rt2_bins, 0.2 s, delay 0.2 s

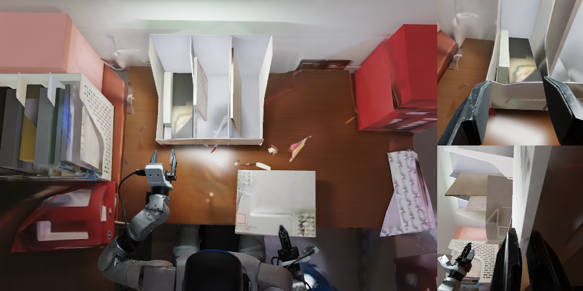R 113 -201 50, 97 21 -9, -5 -16 -99, 5. L 327 161 153, 97 -2 -25, 0 -99 11, 45. Camera 159 -3 1176, 19 0 -98, 1 -100 0

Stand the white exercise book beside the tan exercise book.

0 131 127 135 119 124 128 255 128 128 128 128 128 128 114
